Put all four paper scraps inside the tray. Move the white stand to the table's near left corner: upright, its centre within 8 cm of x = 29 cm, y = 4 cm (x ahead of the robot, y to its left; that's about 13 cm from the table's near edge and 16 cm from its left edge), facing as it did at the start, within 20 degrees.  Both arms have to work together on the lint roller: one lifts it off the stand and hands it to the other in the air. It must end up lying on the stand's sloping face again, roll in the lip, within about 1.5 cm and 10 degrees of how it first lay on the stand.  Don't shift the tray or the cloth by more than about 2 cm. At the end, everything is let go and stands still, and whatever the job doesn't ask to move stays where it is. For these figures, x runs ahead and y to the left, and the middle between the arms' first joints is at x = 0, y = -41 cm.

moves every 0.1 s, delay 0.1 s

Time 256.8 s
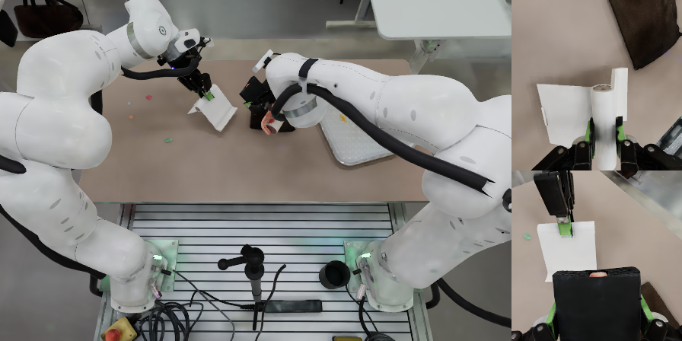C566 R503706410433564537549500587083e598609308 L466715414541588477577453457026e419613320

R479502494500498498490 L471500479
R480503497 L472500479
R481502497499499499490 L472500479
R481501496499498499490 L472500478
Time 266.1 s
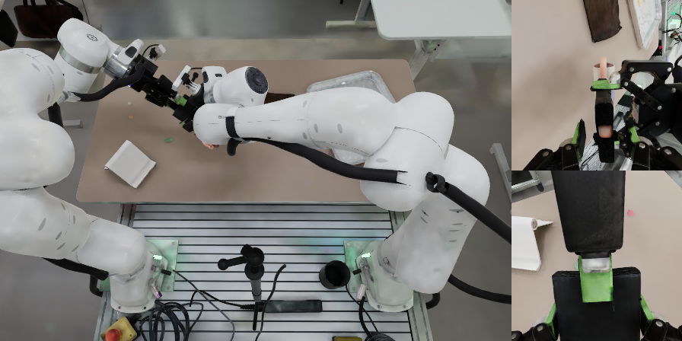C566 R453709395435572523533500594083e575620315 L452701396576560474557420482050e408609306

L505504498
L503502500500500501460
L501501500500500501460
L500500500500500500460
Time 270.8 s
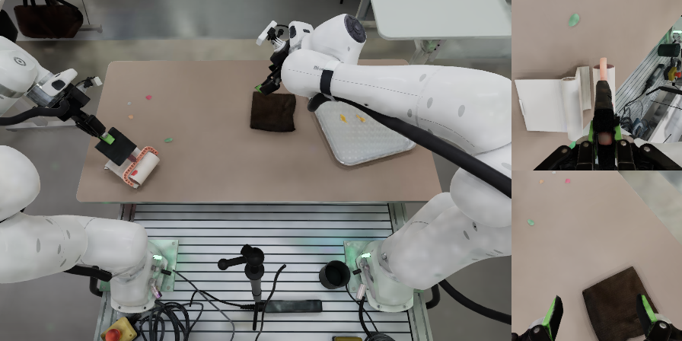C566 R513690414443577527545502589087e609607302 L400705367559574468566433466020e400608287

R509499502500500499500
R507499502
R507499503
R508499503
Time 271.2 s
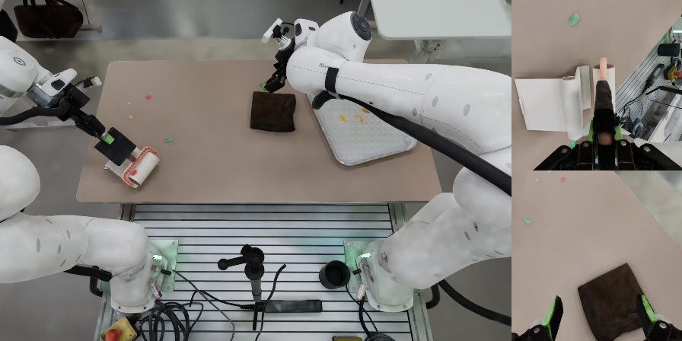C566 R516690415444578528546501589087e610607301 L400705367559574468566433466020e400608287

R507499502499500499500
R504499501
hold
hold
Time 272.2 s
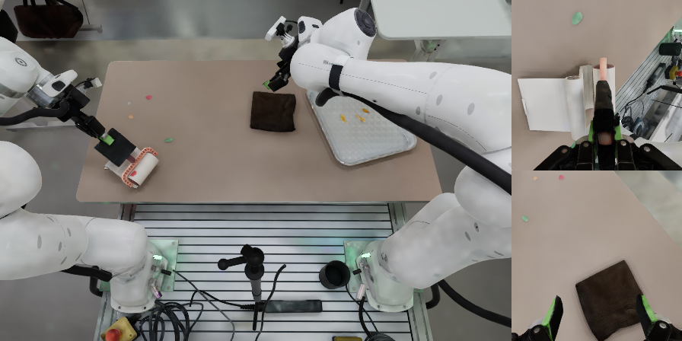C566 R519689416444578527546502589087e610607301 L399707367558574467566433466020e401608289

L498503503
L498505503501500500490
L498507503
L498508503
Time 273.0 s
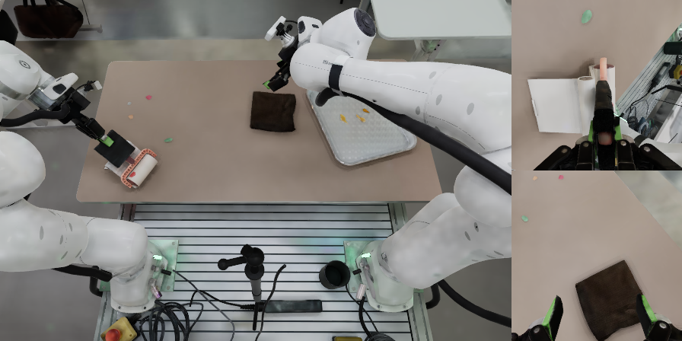C566 R519689416444578527546502589087e610607301 L397711368558575467566433466020e401608293

hold
hold
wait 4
R512500501500501500500 L500500500500500500529
R525500501499502499500 L500499500500500500529
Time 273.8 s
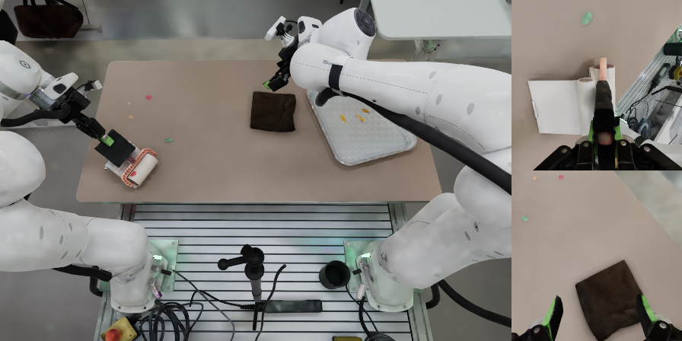C566 R519689416444578527546502589087e611607301 L397711369558575468566433466020e401608293

R535499500499503498500 L499499500500500500528
R535497499499503498500 L499498500500500500520
R533499500499503499500 L493490503500501500511
R534500500499502499500 L487483507
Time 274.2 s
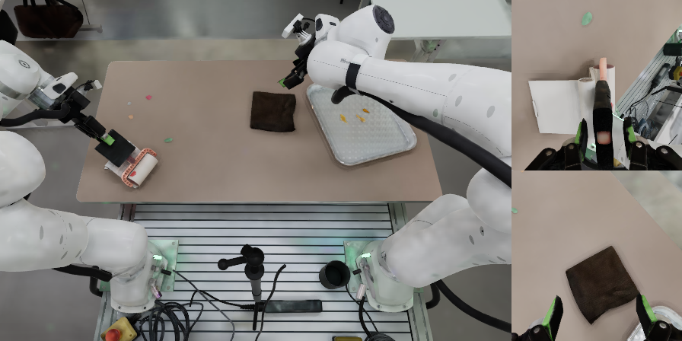C566 R532689417448580529550502586087e615606297 L397710369558575468566433466047e401608294

R534499500499502498500 L481477511500500501500
R534498499499503498500 L480478512
R534499499499503499500 L484487520502500506500
R534500499499502499500 L488496528504499510500
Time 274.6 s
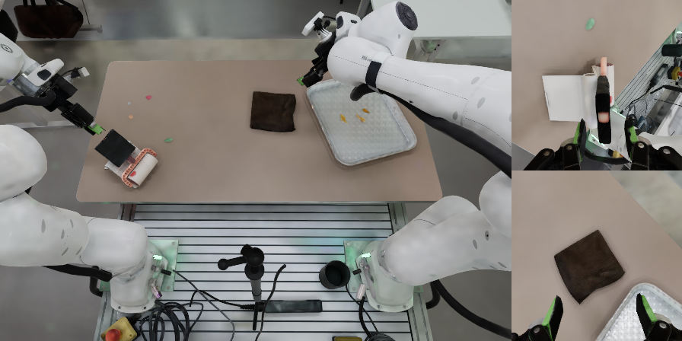C566 R545689418451582529554502584087e619606294 L391702373558575469567434466048e400608296

R534499500499502499500 L497507531505498513500
R533499501499502498500 L499512529506498513500
R533499500499502498500 L500516528506498513489
R533499499499503499500 L502517527506497513489
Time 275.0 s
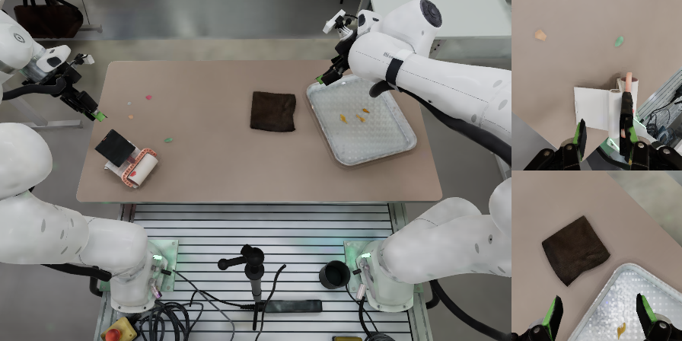C566 R561688419454583530557502582087e623607289 L388704387543587477579451463047e402608298

R533499499499503499500 L502519525506498512488
R533500499499502499500 L503521525506498512500
R533499500499502499500 L503523524505498512500
R534498501499502499500 L504523524505498512500
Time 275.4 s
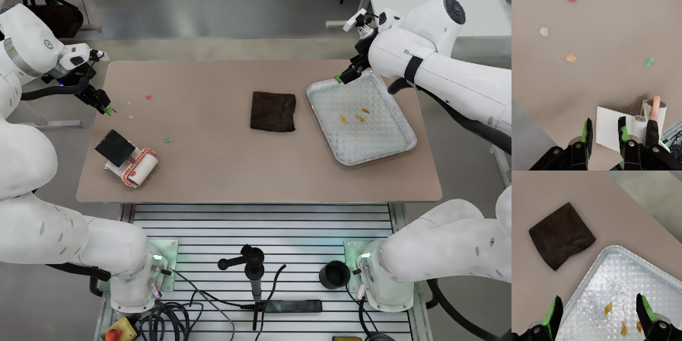C566 R575688420457585531561502579087e625607286 L390712398528595486587469462033e404608300

R533498500499502498500 L503524522505498511500
R532499500499502498500 L502525521505498511500
R532499500499502499500 L503527519504498510500
R533499501499502499500 L504527519504498510500
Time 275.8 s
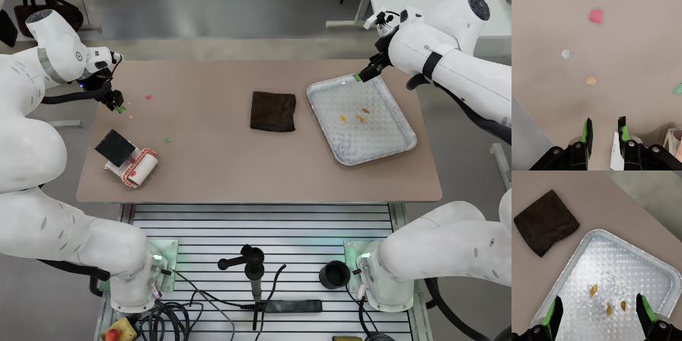C566 R589688420461587531564502576087e627608284 L391722408513599494592485464033e406609305

R533498501499502499500 L502529516504499508500
R532499501499503499500 L502530514503499507500
R532499501500503499500 L501531510502499505500
R533499501500502498500 L501532508502500504500
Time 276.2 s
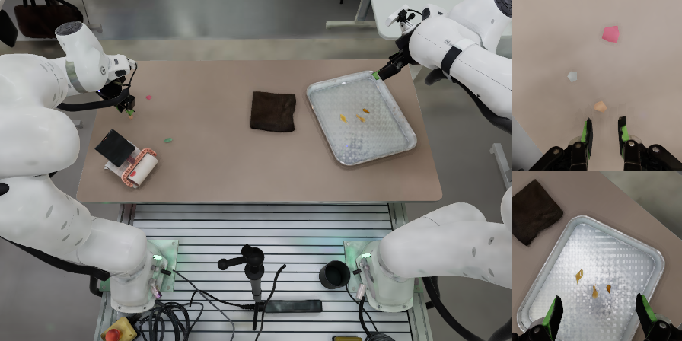C566 R602687421463588532568502574087e627608283 L393733413504600498594496465033e408610311

R532499501499502498500 L499519503
R532499501498502499500 L499505501
R529500502499502499500 L500496500
R525500502 L500498499
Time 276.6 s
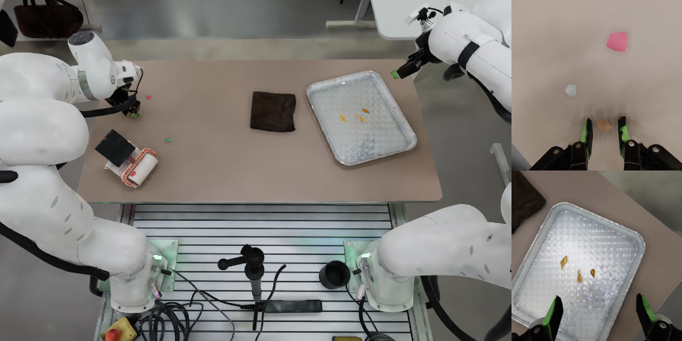C566 R618687422467589532571501570087e628608284 L393741416500600500594500466033e410612317

R519499501500501499500
R510500501
R507500501
R508501501499500500500
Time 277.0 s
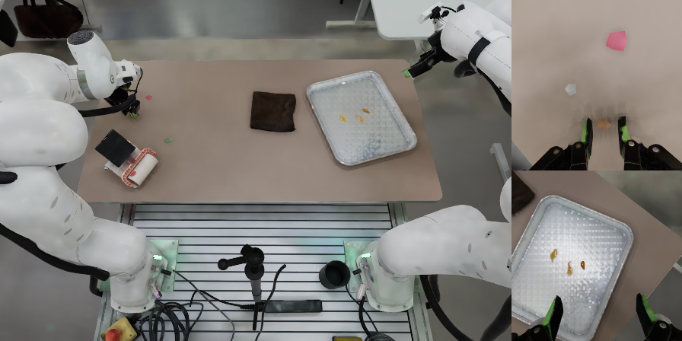C566 R625686422469589532572500569087e628608284 L393740415500600500594500466033e410612317

R511500501
R508500500
R506500500500501500500
R507500500
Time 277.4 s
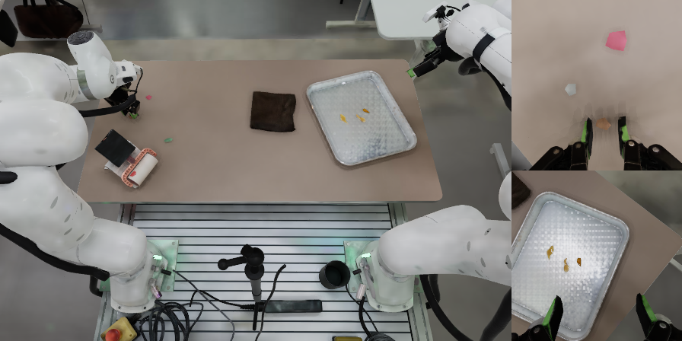C566 R629686422470590532573500569087e627608286 L393740415500600500594500465033e410612317

R507500501
R506500501
R503501500
hold
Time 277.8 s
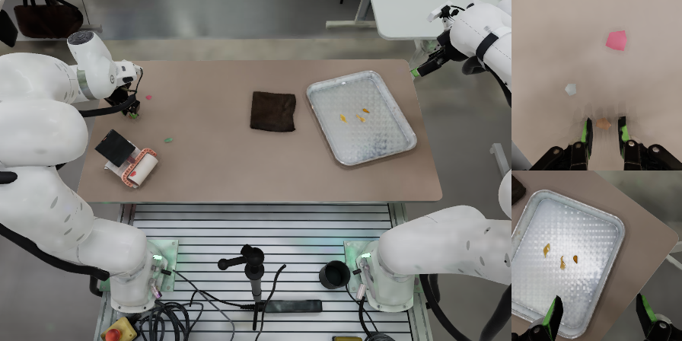C566 R631686423470590532574500568087e627608286 L393740415500600500594500465033e410612317

hold
hold
L499501500
L498502499
L499503499
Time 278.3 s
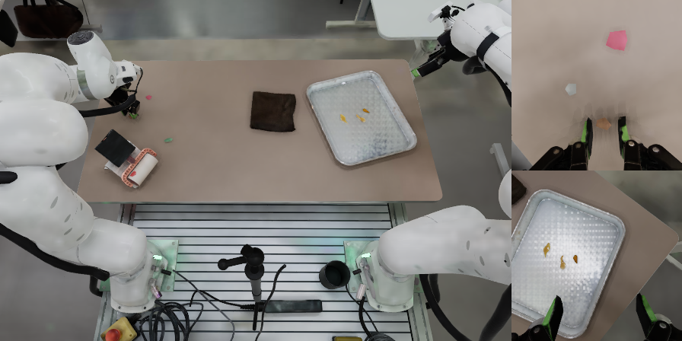C566 R632686422470590532573500568087e628608286 L393741415500600500594500465033e410612317

L500503500
L500503500
L500503500
L500503500
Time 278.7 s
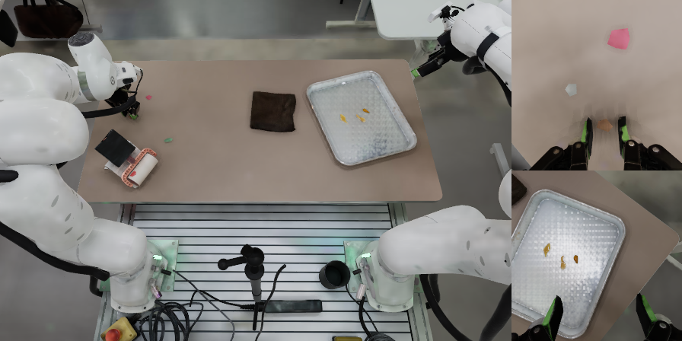C566 R632686422470590532573500568087e628608286 L392742415500600500594500465033e410612317

L501503500
L501503500
L501503500
L500500500
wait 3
L501500500500500500467
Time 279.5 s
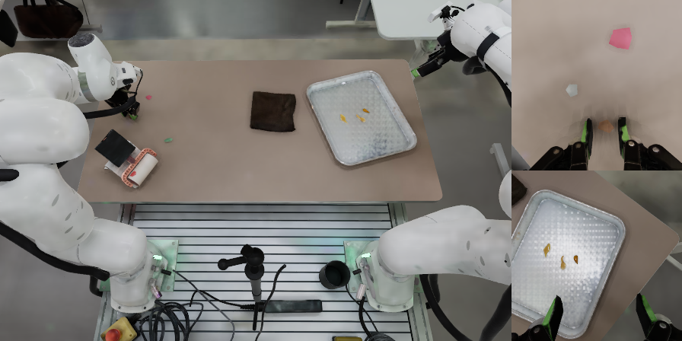C566 R632686422470590532573500568087e628608286 L392742415500600500594500465033e410612318

L501500500500500500467
L501500500500500500470
L501500499500500500479
L501500499500500500481
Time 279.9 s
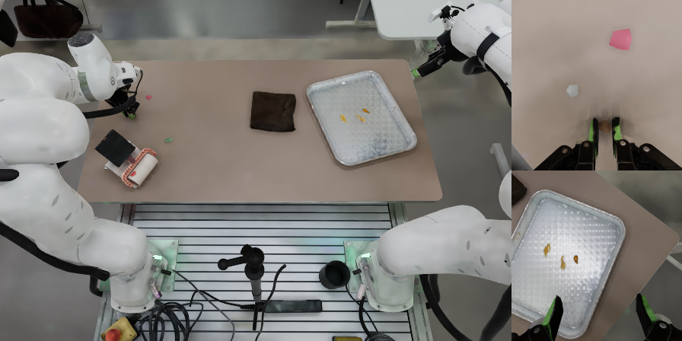C566 R632686422470590532573500568087e628608286 L392742415500600500594500465019e410612318

L501500499500500500481
L500500499500500500481
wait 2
L510492500
L519484501
L528479502501502500490
L528482502501502500490
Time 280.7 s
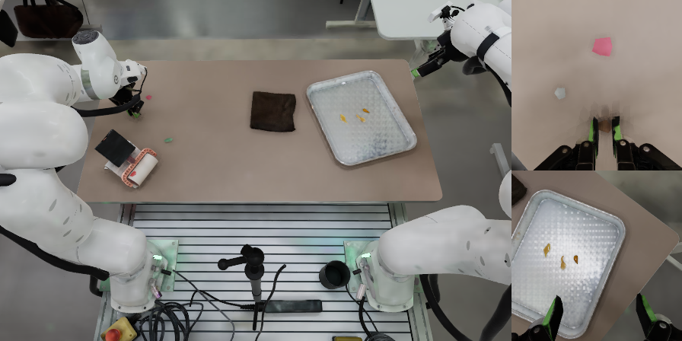C566 R632686422470590532573500568087e628608286 L398739415500600501594500465019e410611315

L530487501501502499490
L531489502502502499490
L531489502502502499490
L531490501502502499490
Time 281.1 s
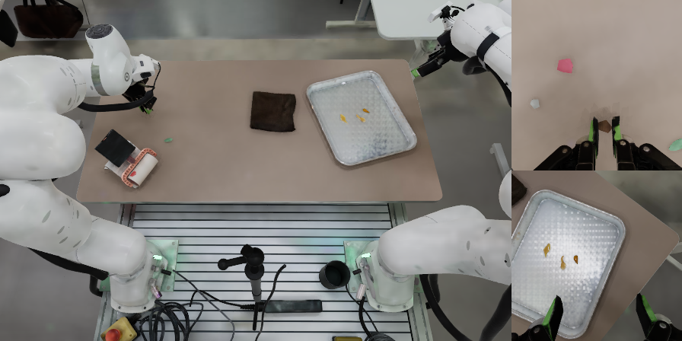C566 R632686422470590532573500568087e628608286 L411734416502600502592499462019e411610311

L532491502502502499490
L532491502
L532492502502502499490
L533492502502503499490
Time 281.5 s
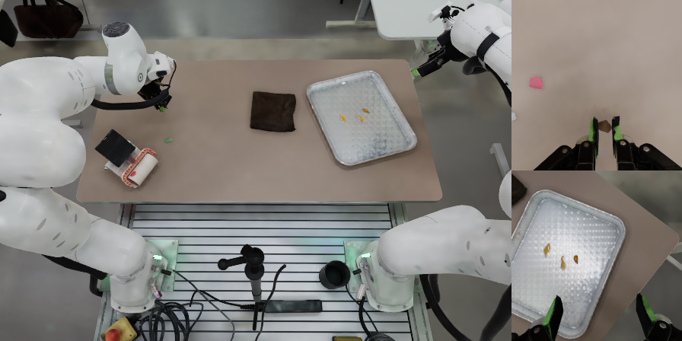C566 R632686422470590532573500568087e628608286 L425731416503600504591499459019e413609309

L533492502502502499490
L533492502502502499490
L533493503
L533494503502502499490
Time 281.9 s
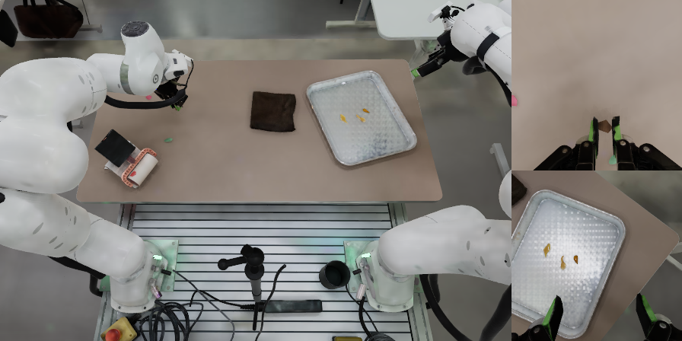C566 R632686422470590532573500568087e628608286 L440728416505600507590499455019e414609308

L533494503502503499490
L533495503502502499490
L533495504502502499490
L534495504502502499490
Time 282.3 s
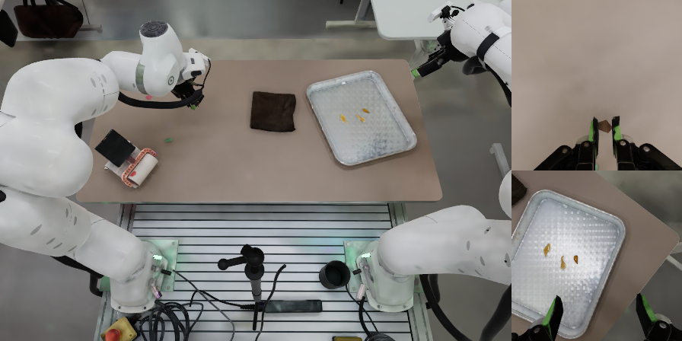C566 R632686422470590532573500568087e628608286 L454726416506599509588499452019e417609308

L534496504502502499490
L533496503502502499490
L533496503502502498490
L534496503501502498490
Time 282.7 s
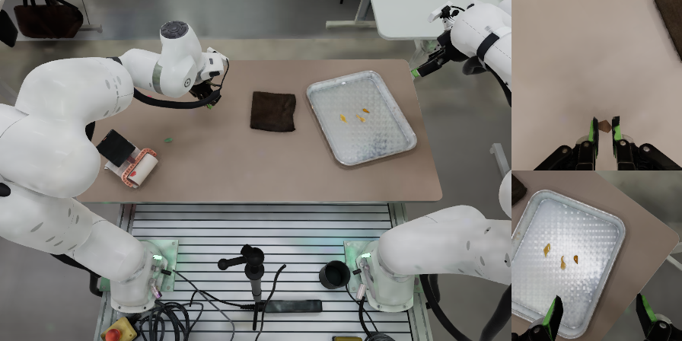C566 R632686422470590532573500568087e628608286 L468725416508599511586499449019e420610310

L534496504501502499490
L535497504502502499490
L534497503502503499490
L533497503502503499490
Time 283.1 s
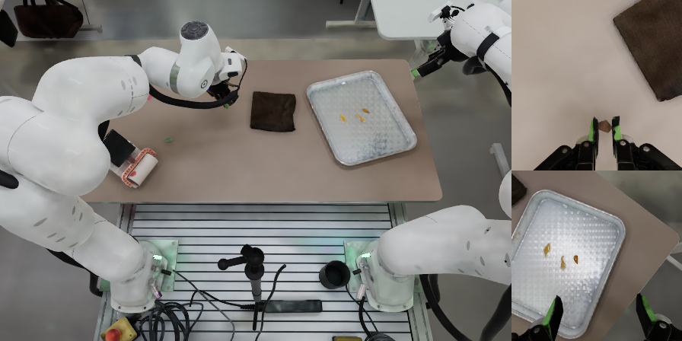C566 R632686422470590532573500568087e628608286 L483725416511599512584498446019e424611313

L533497504502502500490
L534497504502502500490
L534498503502502499490
L533498504502502499490
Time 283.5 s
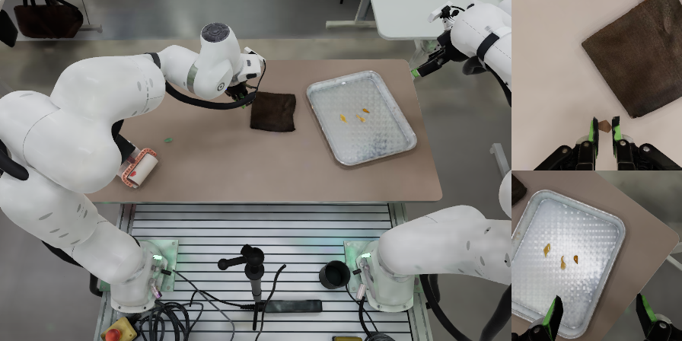C566 R632686422470590532573500568087e628608286 L497724416512598514582498443019e428613316

L533499504502502499490
L535498504502502499490
L535498503502502499490
L534499503503502499490
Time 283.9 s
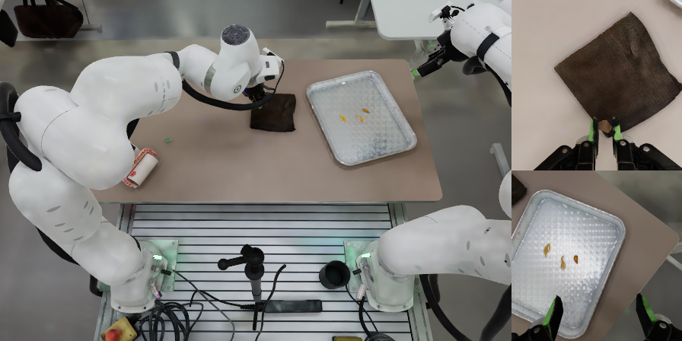C566 R632686422470590532573500568087e628608286 L511724416515598516580498440019e433616320

L533499504502502499490
L534500504502502499490
L534500504502503500490
L535500502502503500490
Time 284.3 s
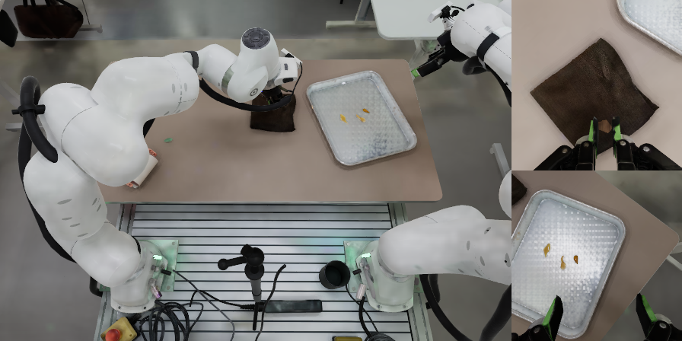C566 R632686422470590532573500568087e628608286 L525725416517597518578498437019e439619323

L534500503502502499490
L533500504502502499490
L534502503
L535502503502502499490
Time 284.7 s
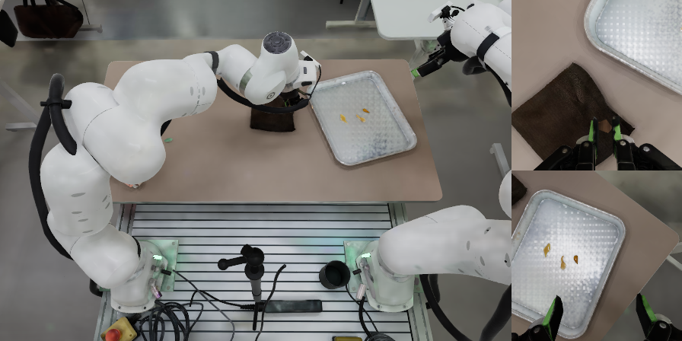C566 R632686422470590532573500568087e628608286 L538726415519596519576499435019e444623326

L534503503502502499490
L533502504502502499490
L534503503502502499490
L534505502502502499490
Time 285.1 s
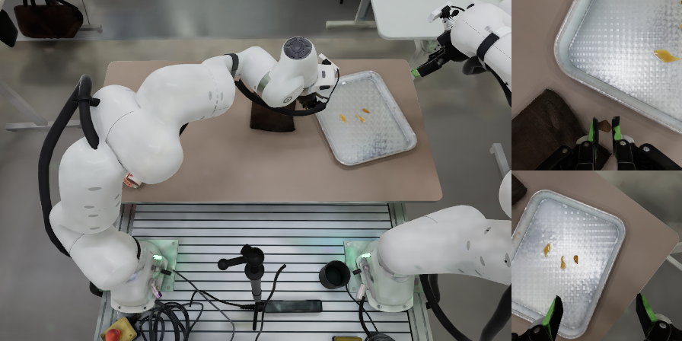C566 R632686422470590532573500568087e628608286 L554728415521595521573499432019e452631330

L533507502
L533507503502502499490
L519503504
L515504503
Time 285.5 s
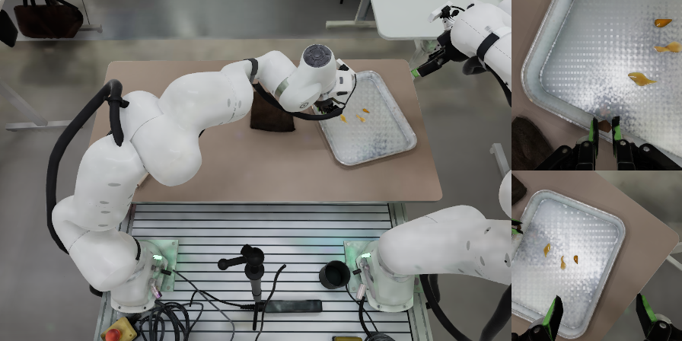C566 R632686422470590532573500568087e628608286 L567732414523595522571499430019e460639332

L515505503501500500490
L521508502
L513505503501501500490
L506502504
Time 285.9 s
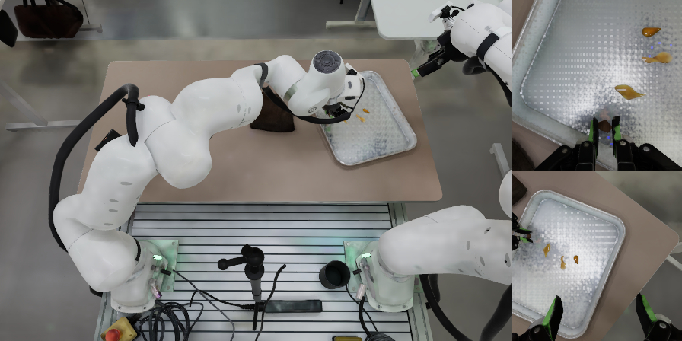C566 R632686422470590532573500568087e628608286 L574735414524595523570499429019e464644334

L504502503
L507506501
L507505502
L505503503
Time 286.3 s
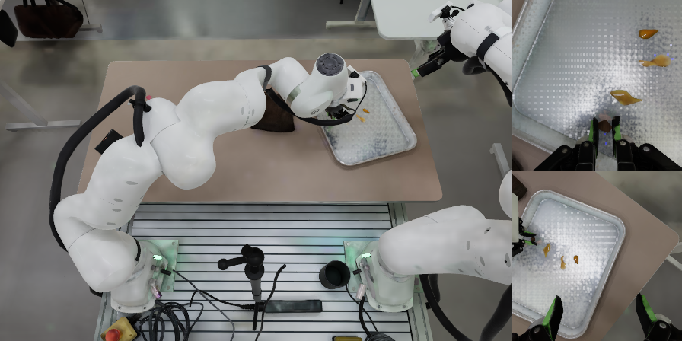C566 R632686422470590532573500568087e628608286 L576738414524595522570499428019e466647334

L505502503
L505503503
L505503503501500500490
L502500503
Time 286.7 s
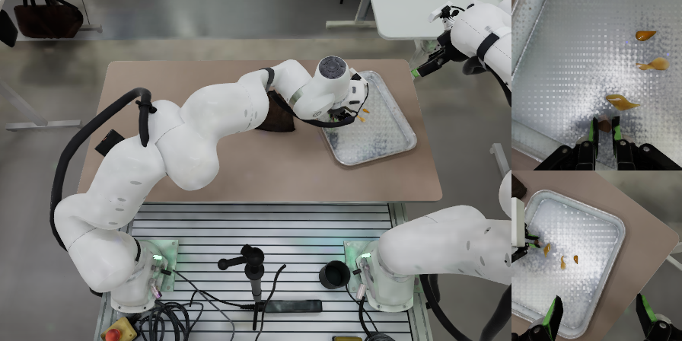C566 R632686422470590532573500568087e628608286 L578740413524595523570500428019e467649334

L501498503
L500497504
L500497503
L500498503
L500498503
L500498502
hold
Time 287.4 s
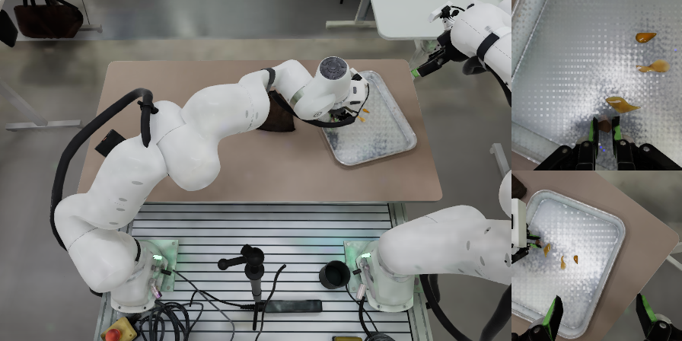C566 R632686422470590532573500568087e628608286 L578740414524594523570500428019e468649335

hold
hold
hold
L500500500500500500520
L500499500500500500521
